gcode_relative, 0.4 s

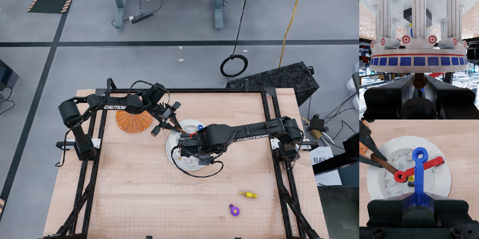R 12 -58 192, 35 14 -93, -1 -99 -15, 13. L 81 29 152, -54 -76 -36, 82 -58 1, 13. Camera -265 1 1040, 41 3 -91, 1 -100 -2

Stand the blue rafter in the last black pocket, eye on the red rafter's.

T1 G91 G1 X-8.2 Y14.6 Z-0.3 A1.4 B-1.3 C0.1 S0.0
T2 G91 G1 X0.0 Y0.0 Z0.0 A0.0 B0.0 C0.0 S0.0
